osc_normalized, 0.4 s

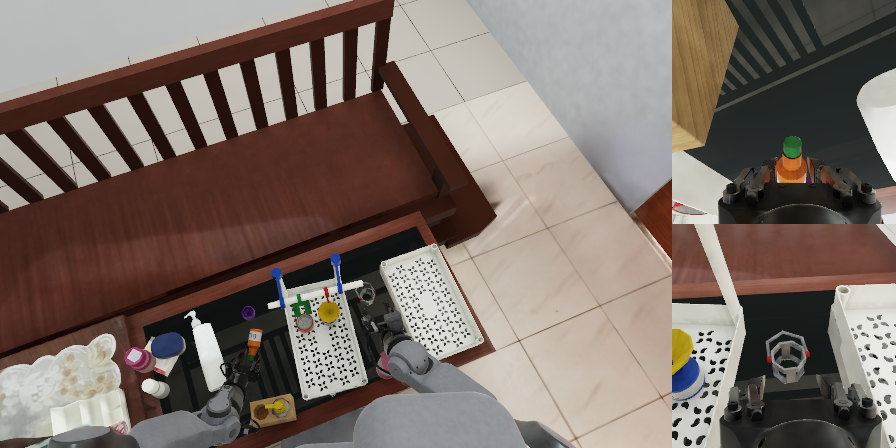R 480 -59 54, 68 20 -71, 28 -96 -1, 58. L 363 307 22, 70 -11 -70, 17 99 1, 33. Camera 65 52 1461, 44 -1 -90, -3 -100 -1

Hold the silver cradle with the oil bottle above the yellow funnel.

[0.000, 0.000, 0.000, 0.000, 0.000, 0.000, -0.32, -0.039, 0.003, 0.034, -0.001, 0.009, -0.003, 0.14]
